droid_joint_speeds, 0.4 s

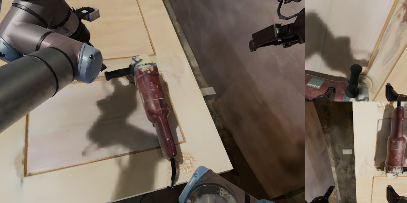R joints 44 -127 110 -93 -71 -40, 368 -395 422, 48 -2 -88, 4 100 -1, 88. L joints 54 -72 96 -133 -104 36, 583 -7 197, 12 -39 -91, 96 29 0, 88. Camera 79 6 753, 48 -23 -85, -25 -96 12

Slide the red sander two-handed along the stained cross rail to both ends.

[0.00, 0.00, 0.00, 0.00, 0.00, 0.00, 0.00, -0.01, 0.04, -0.02, -0.01, -0.02, 0.04, 0.00]
